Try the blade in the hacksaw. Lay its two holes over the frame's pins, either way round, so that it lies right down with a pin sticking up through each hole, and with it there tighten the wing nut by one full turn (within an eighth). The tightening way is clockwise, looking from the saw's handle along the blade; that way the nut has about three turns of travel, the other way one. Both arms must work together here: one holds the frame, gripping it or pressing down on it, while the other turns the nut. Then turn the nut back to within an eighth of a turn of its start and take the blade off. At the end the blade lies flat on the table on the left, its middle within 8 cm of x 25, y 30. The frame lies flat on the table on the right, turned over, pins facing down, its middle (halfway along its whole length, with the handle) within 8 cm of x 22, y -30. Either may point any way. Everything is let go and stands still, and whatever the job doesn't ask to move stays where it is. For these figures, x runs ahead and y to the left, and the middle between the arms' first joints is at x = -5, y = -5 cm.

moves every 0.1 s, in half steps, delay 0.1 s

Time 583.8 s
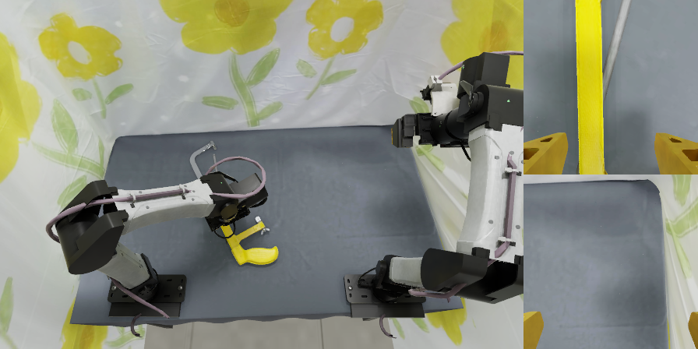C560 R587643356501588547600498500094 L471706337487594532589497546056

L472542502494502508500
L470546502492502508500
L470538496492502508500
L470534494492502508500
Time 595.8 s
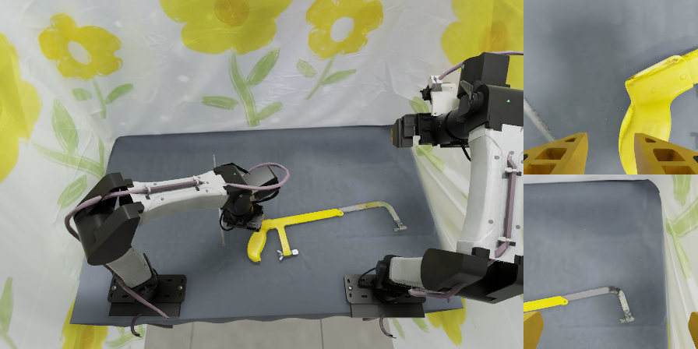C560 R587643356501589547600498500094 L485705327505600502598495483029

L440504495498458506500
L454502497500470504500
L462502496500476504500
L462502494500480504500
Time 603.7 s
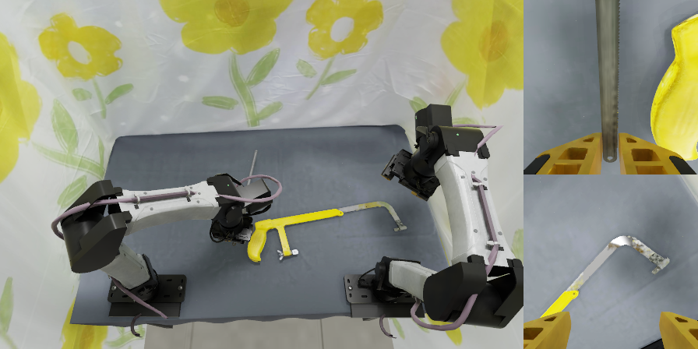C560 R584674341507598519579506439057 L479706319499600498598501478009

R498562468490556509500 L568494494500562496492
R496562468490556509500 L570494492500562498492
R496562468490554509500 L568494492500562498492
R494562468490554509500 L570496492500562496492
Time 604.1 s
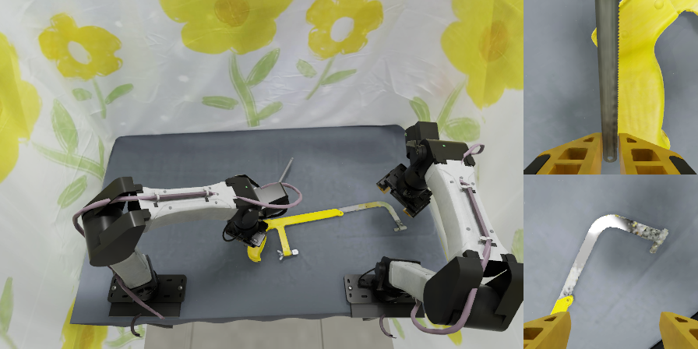C560 R583685335506599509560504420057 L488706318499600499587501452009

R492564468489556511500 L570496492500562496492
R492564466489556511500 L570496492500564498492
R490566467489556513500 L570496490500564498492
R495544476490540509500 L570496490500564496492
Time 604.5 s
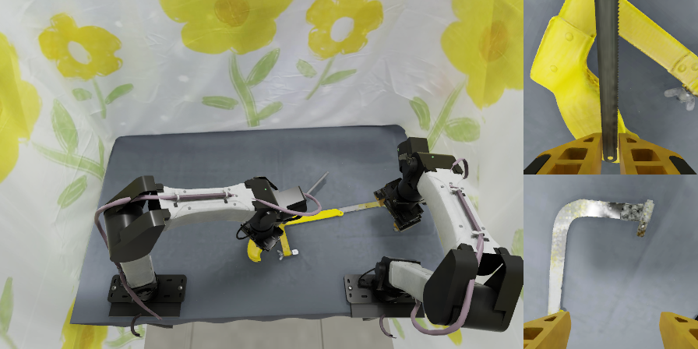C560 R582696330503600501538500407057 L497706316498600499570500429009

R495522488494526506500 L568496490498562496492
R498508498498514502500 L552498493498546498492
R500506500500508502500 L548500493498544498492
R500506498 L546500491500544498492
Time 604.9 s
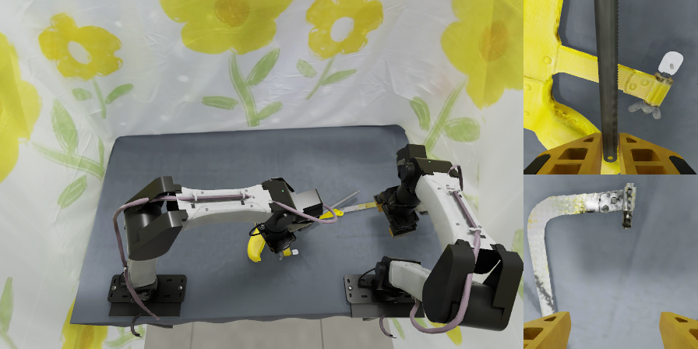C560 R581699328500600498526498403057 L505706315498600498550499413009

R500506498 L548500491500542496492
R500506498 L542504492500536496491
L534508494500528498491
L532512496498524498491
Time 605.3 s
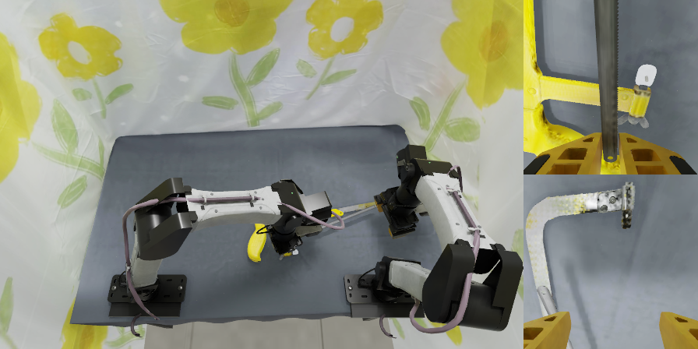C560 R581700328500600498524498403057 L509706315498600498535499406009

L530514494498520498491
L530512494500520498491
L530512492500520498491
L530508494500516496491
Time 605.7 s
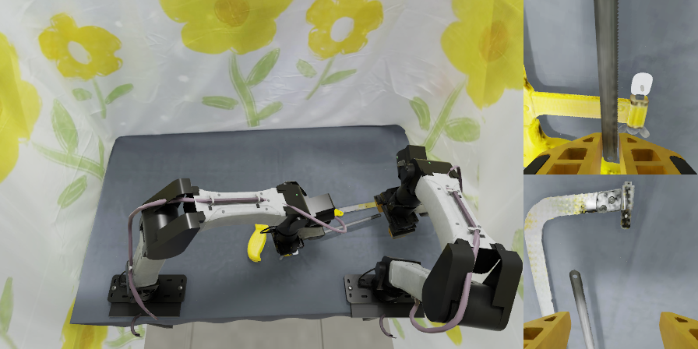C560 R581700328500600498524498403057 L511708314497600498528499404009

L526504497500512496491
L524502499500508496491
L524500499500508496491
L522502497500506496491
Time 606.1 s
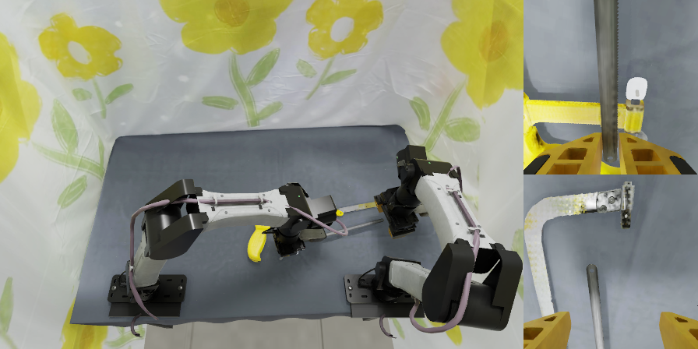C560 R581700328500600498524498403057 L511709314497600498525499403009

L522502497500506496491
L516502497500506496491
L512500497
L506498498
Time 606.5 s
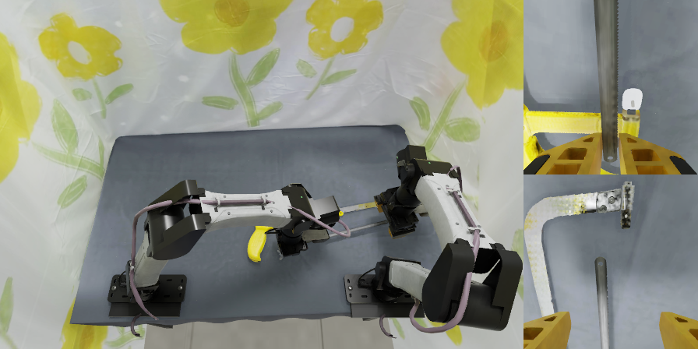C560 R581700328500600498524498403057 L514709314498600498523499403009

L504500498
hold
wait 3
L512504497
L524508495
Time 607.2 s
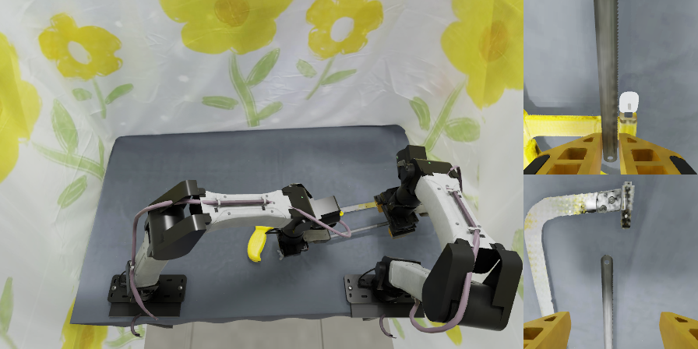C560 R581700328500600498524498403057 L515709314499600498522498402009

L528510494502500500491
L516506495
L512504497
L512502499502496500491
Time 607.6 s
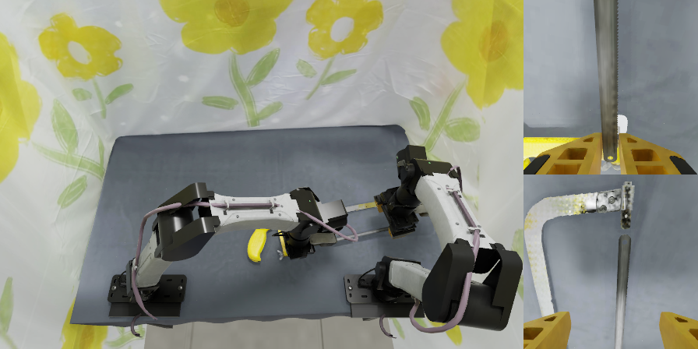C560 R581700328500600498524498403057 L519711313499600498519498402009

L512504499
L512506499502496500491
L512506499
L512504499
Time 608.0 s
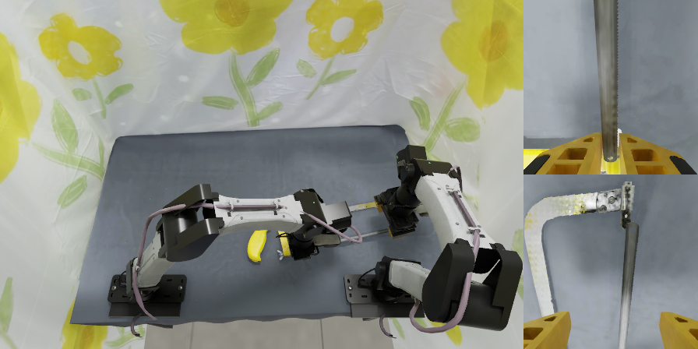C560 R581700328500600498524498403057 L521712312500600498519498402009

L508502502
hold
hold
hold
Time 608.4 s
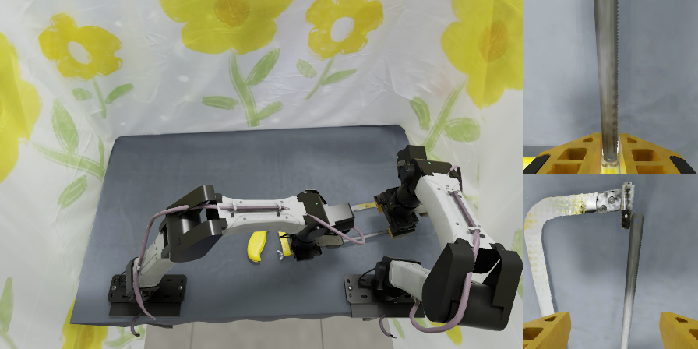C560 R581700328500600498524498403057 L523712312501600498519498402009

L496502502
L496502502
L496502502
hold
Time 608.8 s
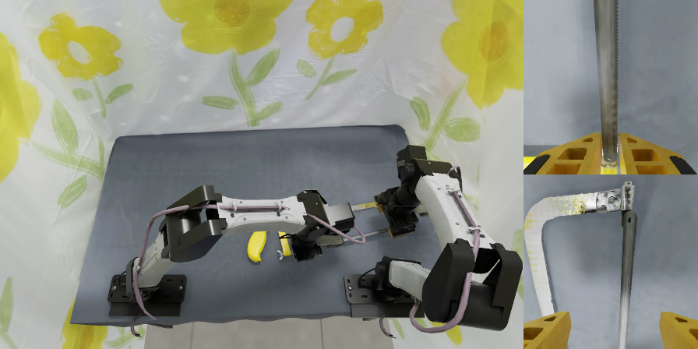C560 R581700328500600498524498403057 L523712312501600498521498402009

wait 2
L496502504
L496500508502498500491
L496502506
L496502506
L496502504
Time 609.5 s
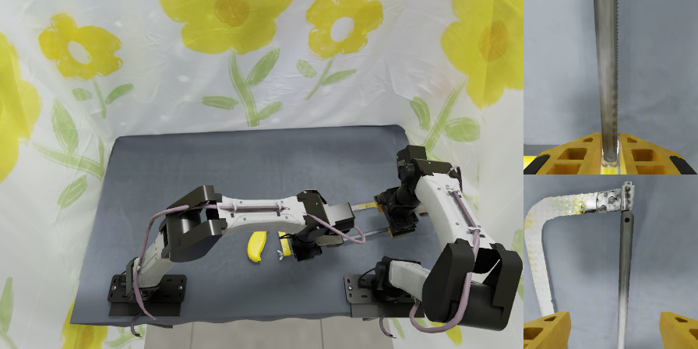C560 R581700328500600498524498403057 L523712312501600499521499402009

L496502504
L496502504
L496502504
L494502502
L494502500
L496500500
hold
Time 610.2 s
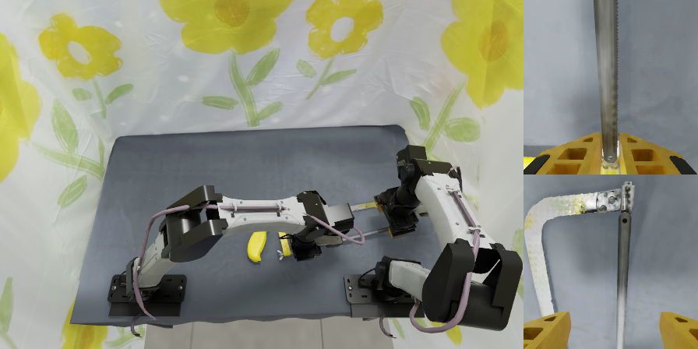C560 R581700328500600498524498403057 L523713312500600499521499402009

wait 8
L498502500500500502491
L498508500
L498510500500500504491
L496514498
L496514498
L496514500
L500512502
L504510502
L506510502
L508512502
L508510502
L508510502
L508510502
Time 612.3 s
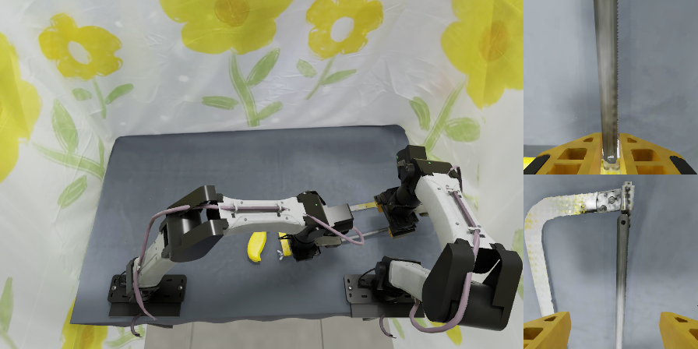C560 R581700328500600498524498403057 L522713312499600499521500402009

L510508503
L508508504
L506506502
L506504500
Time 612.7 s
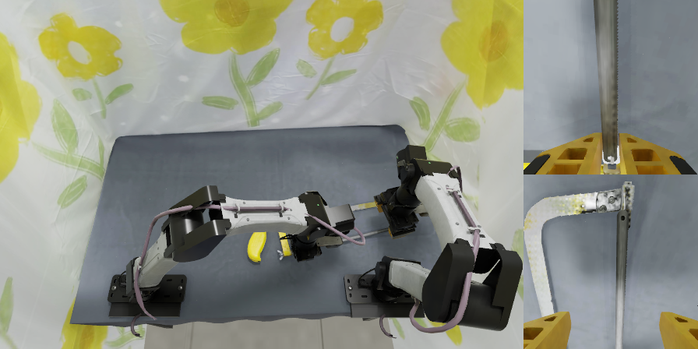C560 R581700328500600498524498403057 L523714312499600499521500402009

L504502500
L504502502
hold
hold
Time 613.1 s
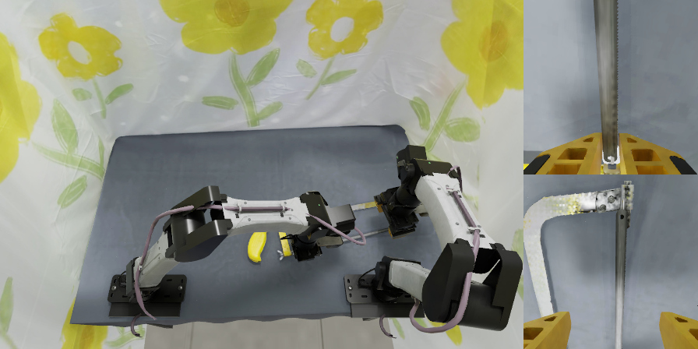C560 R581700328500600498524498403057 L523714312498600499522500402009

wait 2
L502500500498500502491
L502500498
L502502496498502504491
L500502494
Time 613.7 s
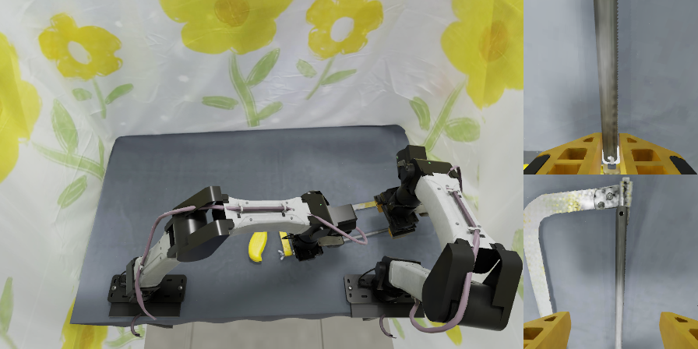C560 R581700328500600498524498403057 L523714313498600499522500402009

L498502494498502506491
L498502494498502506491
L498504494498502508491
L498504492498502506491
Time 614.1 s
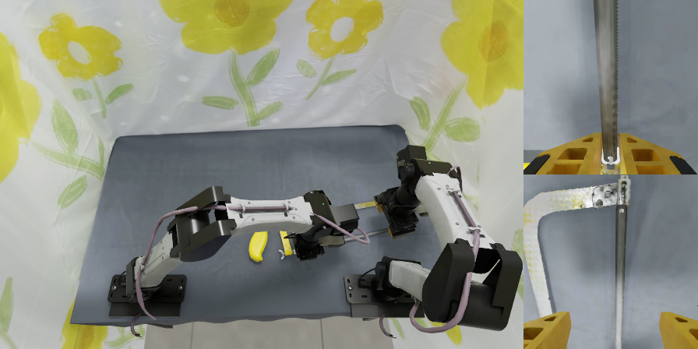C560 R581700328500600498524498403057 L524714313496600499522500402009

L496504492498502506491
L494504492
L494504492
L493506490
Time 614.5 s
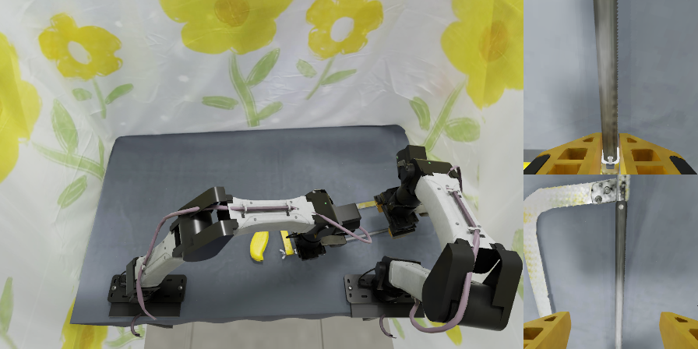C560 R581700328500600498524498403057 L525714313495600499522500402009

L494506492
L494504492
L494504492
L494506492
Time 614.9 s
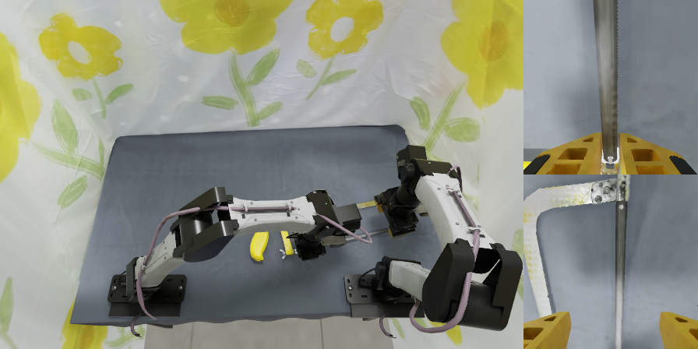C560 R581700328500600498524498403057 L525714313495600499522500402009

L496504494
L496504496
L496504498
L496504498
L496504498
L496504498
L496502498
L496502498
L496502498
L496502498
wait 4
L498502500498500500521
L498502500498500500521
